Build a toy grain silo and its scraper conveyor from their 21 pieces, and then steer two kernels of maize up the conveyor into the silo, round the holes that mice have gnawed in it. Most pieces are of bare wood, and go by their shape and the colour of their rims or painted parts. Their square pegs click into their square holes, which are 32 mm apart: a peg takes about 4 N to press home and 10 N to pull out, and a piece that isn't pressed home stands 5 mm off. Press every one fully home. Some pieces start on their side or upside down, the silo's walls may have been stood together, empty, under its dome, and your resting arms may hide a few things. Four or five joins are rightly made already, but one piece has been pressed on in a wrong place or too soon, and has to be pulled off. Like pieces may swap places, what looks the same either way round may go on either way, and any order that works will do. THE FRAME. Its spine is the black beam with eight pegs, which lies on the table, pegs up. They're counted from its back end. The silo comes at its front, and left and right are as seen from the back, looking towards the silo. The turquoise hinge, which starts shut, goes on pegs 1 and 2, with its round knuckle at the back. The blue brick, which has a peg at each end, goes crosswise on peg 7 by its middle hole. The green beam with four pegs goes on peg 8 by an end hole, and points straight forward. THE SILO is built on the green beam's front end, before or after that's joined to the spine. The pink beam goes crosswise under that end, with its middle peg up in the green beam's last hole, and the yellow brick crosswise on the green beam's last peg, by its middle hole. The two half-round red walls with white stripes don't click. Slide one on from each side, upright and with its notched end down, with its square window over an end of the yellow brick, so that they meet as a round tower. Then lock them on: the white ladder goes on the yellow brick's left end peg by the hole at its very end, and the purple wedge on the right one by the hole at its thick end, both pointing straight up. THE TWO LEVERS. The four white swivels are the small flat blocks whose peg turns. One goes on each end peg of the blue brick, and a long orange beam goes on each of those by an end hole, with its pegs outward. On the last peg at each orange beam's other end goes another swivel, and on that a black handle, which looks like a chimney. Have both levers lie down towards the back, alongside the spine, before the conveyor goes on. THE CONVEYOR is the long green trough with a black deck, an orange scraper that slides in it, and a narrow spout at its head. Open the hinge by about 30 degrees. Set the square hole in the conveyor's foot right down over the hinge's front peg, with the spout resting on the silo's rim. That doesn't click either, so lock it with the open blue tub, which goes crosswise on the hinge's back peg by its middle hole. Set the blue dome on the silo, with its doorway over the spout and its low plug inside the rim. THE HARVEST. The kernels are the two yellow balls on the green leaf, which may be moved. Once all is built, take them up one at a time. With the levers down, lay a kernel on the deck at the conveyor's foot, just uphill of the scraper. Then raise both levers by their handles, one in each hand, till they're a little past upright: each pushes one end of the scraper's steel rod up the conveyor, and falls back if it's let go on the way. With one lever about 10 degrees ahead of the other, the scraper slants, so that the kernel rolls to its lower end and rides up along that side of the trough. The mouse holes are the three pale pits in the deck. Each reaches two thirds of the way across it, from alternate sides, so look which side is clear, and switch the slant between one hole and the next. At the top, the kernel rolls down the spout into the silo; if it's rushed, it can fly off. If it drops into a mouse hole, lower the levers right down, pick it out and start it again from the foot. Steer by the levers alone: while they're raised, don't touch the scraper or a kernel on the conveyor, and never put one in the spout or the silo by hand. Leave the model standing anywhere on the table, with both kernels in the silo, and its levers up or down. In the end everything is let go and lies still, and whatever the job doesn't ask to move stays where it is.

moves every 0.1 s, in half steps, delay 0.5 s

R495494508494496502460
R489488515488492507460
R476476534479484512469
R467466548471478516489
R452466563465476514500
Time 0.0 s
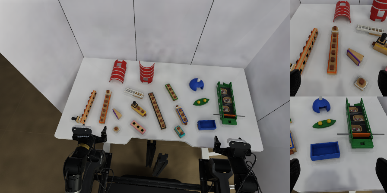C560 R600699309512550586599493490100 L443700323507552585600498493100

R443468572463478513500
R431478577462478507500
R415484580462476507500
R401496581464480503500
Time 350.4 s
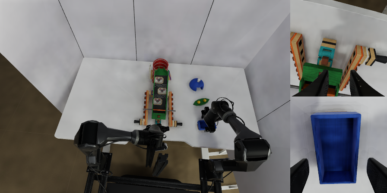C560 R591738341500600499506499400076 L509721330498586550405515472026

L502508506502504506500
L502506504
L502506504
L502506504
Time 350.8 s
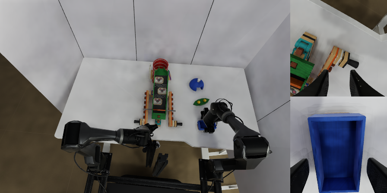C560 R591739342500600499506499400076 L506720328500588547408518465026

R493476521508498503500 L502506504
R487450541519498507500 L502506504
R480420560529496510500 L502504504
R477400566533494512500
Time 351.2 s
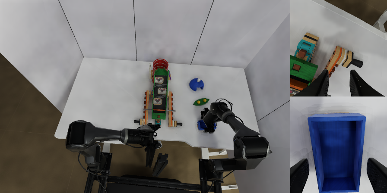C560 R591739342500600499506499400076 L506720328499588547407517467026

R473374566537492511500
R470354564541488511500
R470338554545486509500
R471332544545482509500
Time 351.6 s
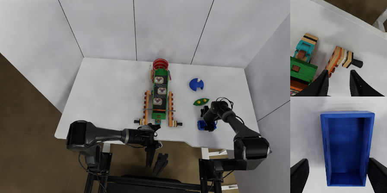C560 R589734347498600507506507400076 L506720329498588547407516467026

R474328528544478503500
R477326516544476497500
R501380516530476472500
R527436520514478449500
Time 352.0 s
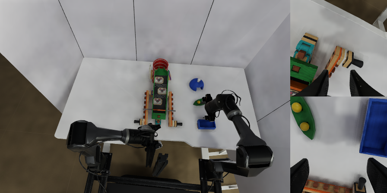C560 R586713358491595529508530405076 L506720329498588548407516468026

R547532517492490446500
R557604514475502454500
R543642491466526494500
R528646472468546532500
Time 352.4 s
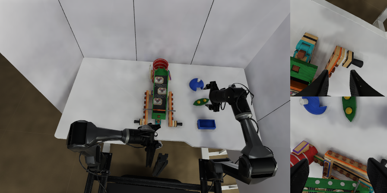C560 R582686363487586550518551416076 L506720329498588548407516467026

R508630441461564549500
R489616423454572553500
R487604403445536522500
R494596386441498494500
